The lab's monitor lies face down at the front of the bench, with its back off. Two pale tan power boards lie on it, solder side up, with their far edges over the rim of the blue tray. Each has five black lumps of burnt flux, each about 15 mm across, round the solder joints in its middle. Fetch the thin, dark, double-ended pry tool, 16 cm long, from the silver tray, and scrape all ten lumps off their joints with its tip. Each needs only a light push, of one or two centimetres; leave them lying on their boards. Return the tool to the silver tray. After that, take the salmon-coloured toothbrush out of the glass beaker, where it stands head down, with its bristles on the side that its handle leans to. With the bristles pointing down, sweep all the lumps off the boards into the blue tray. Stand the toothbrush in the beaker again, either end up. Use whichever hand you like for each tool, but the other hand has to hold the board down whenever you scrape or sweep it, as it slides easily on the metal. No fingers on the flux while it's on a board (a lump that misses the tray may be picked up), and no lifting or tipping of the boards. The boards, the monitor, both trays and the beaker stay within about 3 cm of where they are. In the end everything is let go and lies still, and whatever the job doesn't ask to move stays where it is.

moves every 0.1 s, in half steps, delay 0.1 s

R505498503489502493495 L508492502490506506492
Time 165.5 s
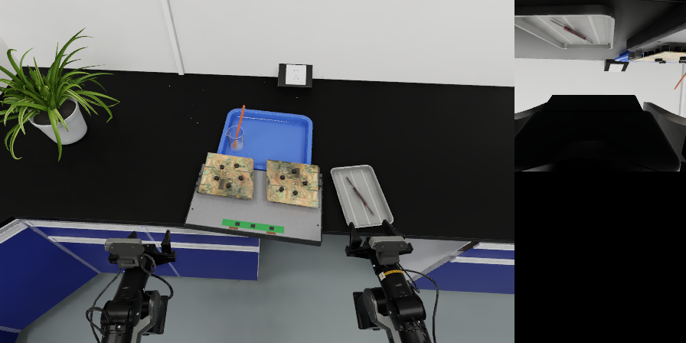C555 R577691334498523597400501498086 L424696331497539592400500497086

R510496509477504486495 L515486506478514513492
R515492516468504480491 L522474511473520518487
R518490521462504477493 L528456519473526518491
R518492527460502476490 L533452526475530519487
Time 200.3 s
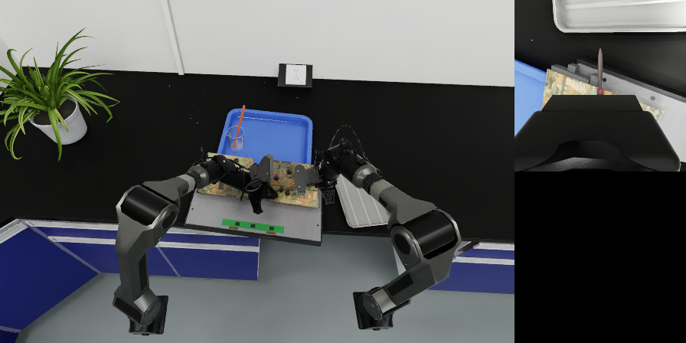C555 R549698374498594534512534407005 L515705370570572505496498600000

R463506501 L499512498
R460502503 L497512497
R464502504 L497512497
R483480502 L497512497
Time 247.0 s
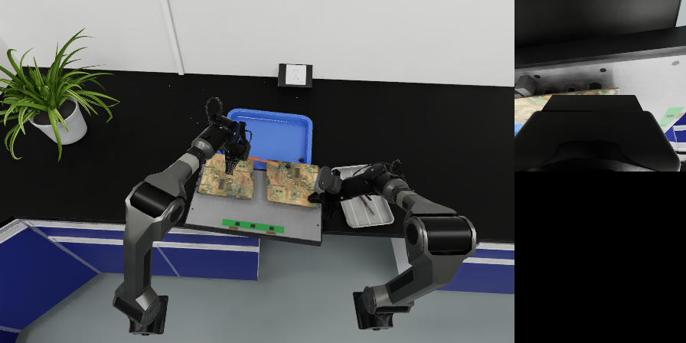C555 R544706363441577523467503406000 L486696393519593532473536411007

R506516493 L495520495
R506518493 L497516495
R506516493 L499512496
R506516493 L499512496
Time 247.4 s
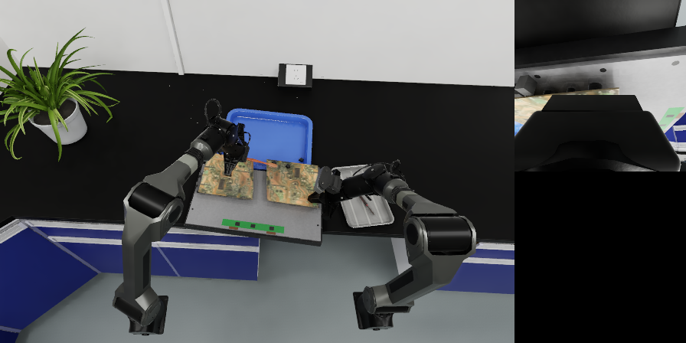C555 R544706363441577523467503406000 L485698393519593532473536411007

R506516493 L499512496
R506518493 L499512496
R506518493 L499510496
R506516493 L499510498
R506516493 L499508498
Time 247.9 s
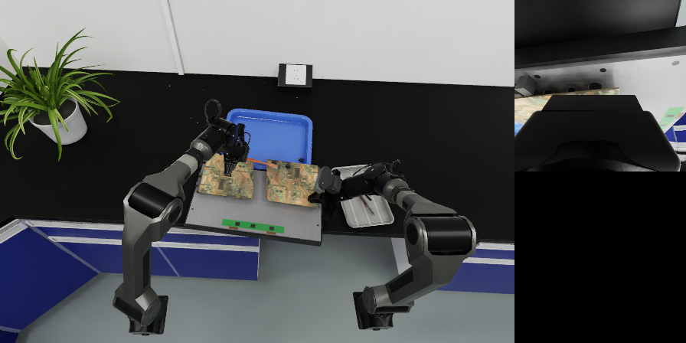C555 R544706363441577523467503406000 L485698393519593532473536411007

R506518493 L499508498
R506518493 L499508498
R506516493 L499506498
R506516493 L500504498
R506516493
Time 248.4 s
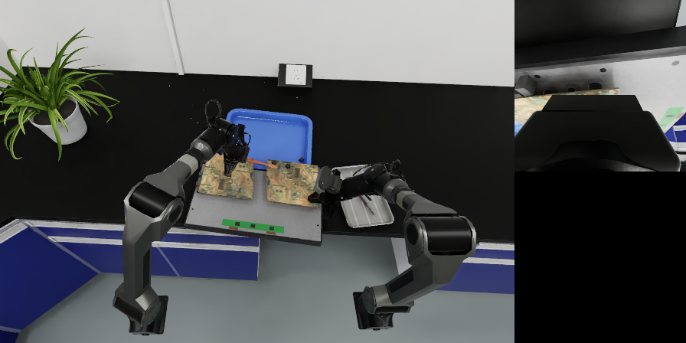C555 R544706363441577523467503406000 L485699393519593531473535411007

R506516493
R506516493
R506518493
R506518493
R506516493 L503496513
R506516493 L506494526
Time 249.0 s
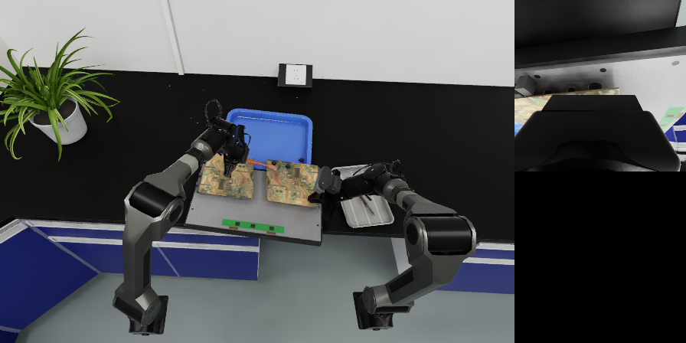C555 R544706363441577523467503406000 L485699393519594530473534410007

R506516493 L507524524
R506518493 L503554515
R506516493 L502548511
R506516493 L503526513
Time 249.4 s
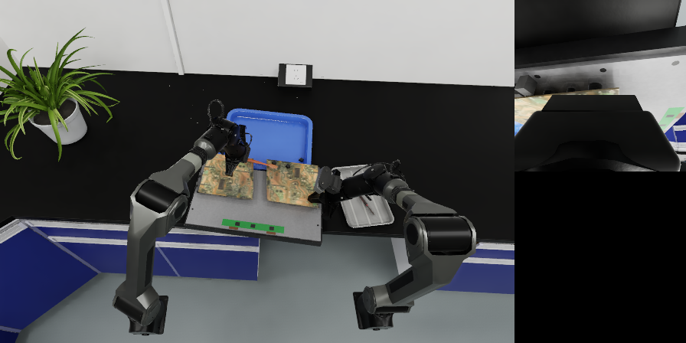C555 R544706363441577523467503406000 L486703395518594529472533410007

R506516493 L508502529
R506516493 L511490542
R506518493 L511488548
R506518493 L507486547
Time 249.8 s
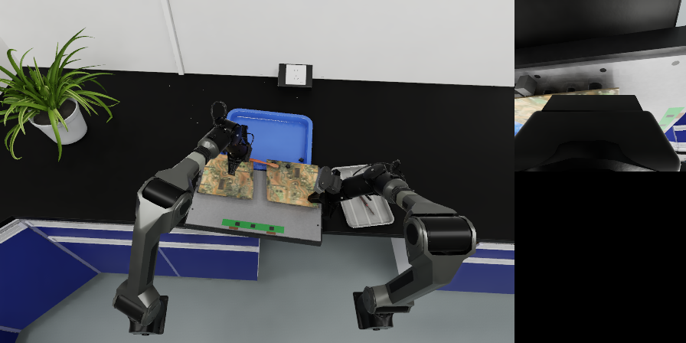C555 R544706363441577523467503406000 L487706400519594530473534410007

R506516493 L503464532
R506516493 L501440515
R506518493 L515446479502500499494
R506516493 L534462451507500497494
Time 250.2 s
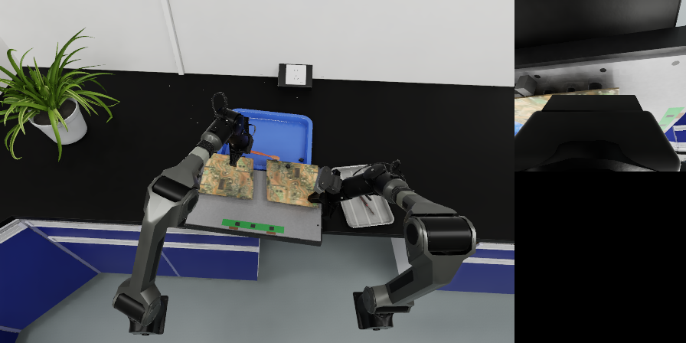C555 R544706363441577523467503406000 L488702405518594529473534410007

R506516493 L543480438509500496494
R506516493 L552482438511500496494
R506518493 L550480446514500495494
R506518493 L532508471511500496494
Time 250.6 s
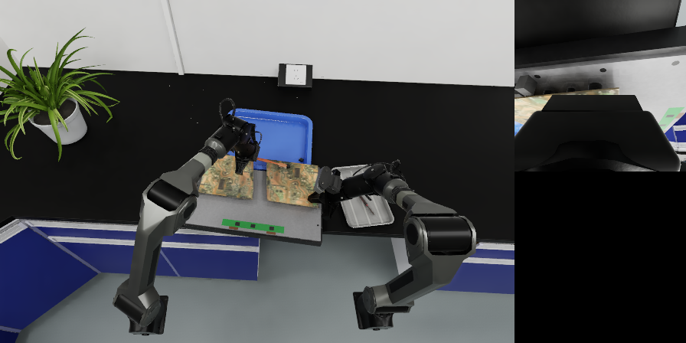C555 R544706363441577523467503406000 L494701395519594530472534410007

R506516493 L517540490509500496494
R506516493 L505536503509500498494
R506518493 L502516511508500500494
R506516493 L502496517508500500494
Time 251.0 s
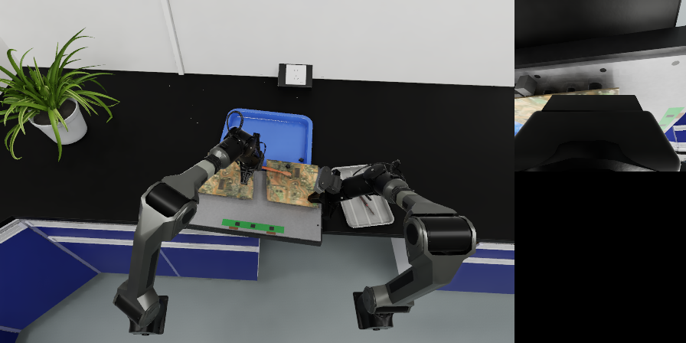C555 R544706363441577523467503406000 L497706391520593532473536411007

R506516493 L505490524506500499494
R506518493 L507488532
R506516493 L507486539
R506516493 L506486545
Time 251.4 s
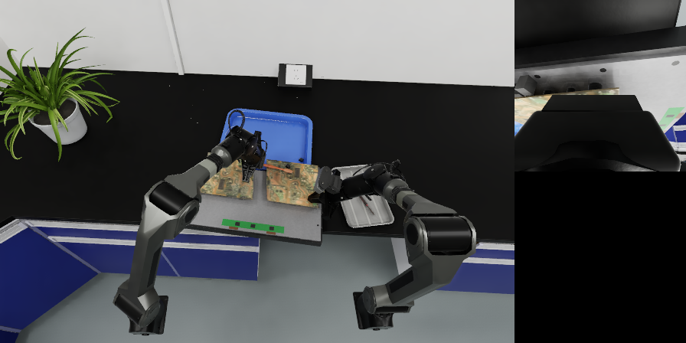C555 R544706363441577523467503406000 L499706394521592533473538411007

R506516493 L505484547
R506516493 L505484547
R506518493 L503484530
R506518493 L502464517
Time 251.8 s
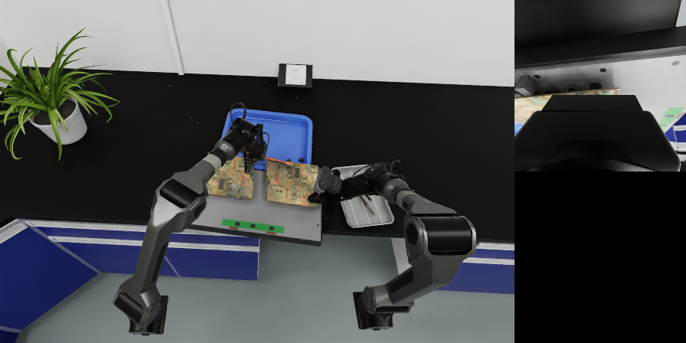C555 R544706363441577523467503406000 L500706402520592533473538411007

R506516493 L500444508
R506516493 L501438504
R506518493 L498444501
R506518493 L498464501
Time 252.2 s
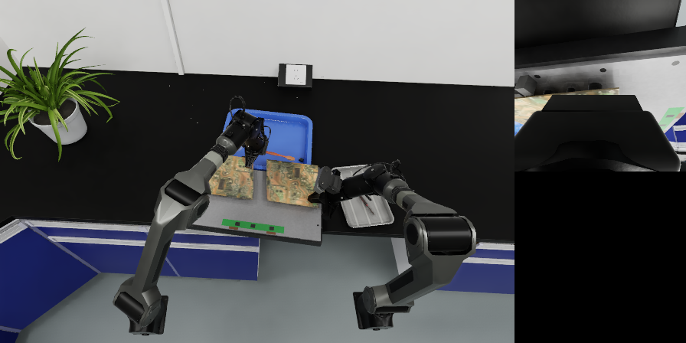C555 R544706363441577523467503406000 L501700403520592533473538411007

R506516493 L498478501
R506516493 L498486501
R506516493 L498486501
R506518493 L497484503
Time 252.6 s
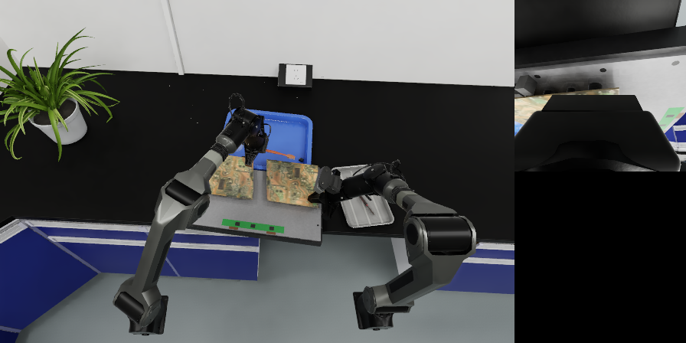C555 R544706363441577523467503406000 L500699403520592533473537411007

R506516493 L499484504
R506516493 L500486502
R506516493 L500486500
R506518493 L500490500
R506518493 L500494500
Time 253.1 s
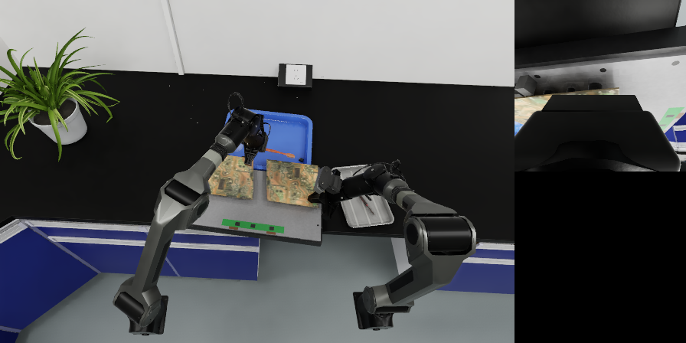C555 R544706363441577523467503406000 L500698403520592534473538412007

R506516493
R506516493
R506516493
R506502493 L501496506504514501494
R506486491 L501490513508528502494
